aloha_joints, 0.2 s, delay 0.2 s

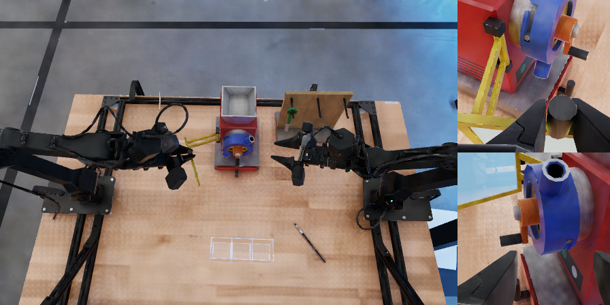R joints -17 67 21 30 -2 0, 97 -111 180, 24 93 -26, 97 -25 -1, 40. L joints 3 60 45 -22 -18 -14, 65 134 214, 34 -74 -58, -91 -42 0, 13. Camera -308 19 1022, 43 1 -91, 2 -100 0
[0.049, 1.055, 0.788, -0.383, -0.320, -0.250, 0.17, -0.293, 1.161, 0.371, 0.526, -0.039, 0.009, 0.50]

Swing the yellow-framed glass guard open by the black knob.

[0.433, 0.971, 0.741, -0.386, -0.132, -0.100, 0.00, -0.293, 1.161, 0.371, 0.525, -0.039, 0.009, 0.50]
